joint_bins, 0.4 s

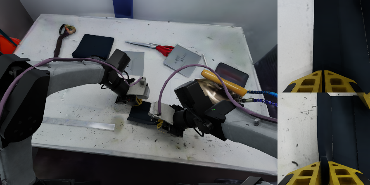R joints 33 86 40 -18 -23 -39, 224 -84 49, 11 55 -83, 98 -21 -1, 9. L joints -31 125 82 -33 39 67, 325 -4 21, -16 -64 -75, -98 22 2, 3. Camera 51 -10 600, 48 1 -88, 2 -100 0

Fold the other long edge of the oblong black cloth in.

120 128 142 111 125 119 0 127 127 122 133 128 127 8
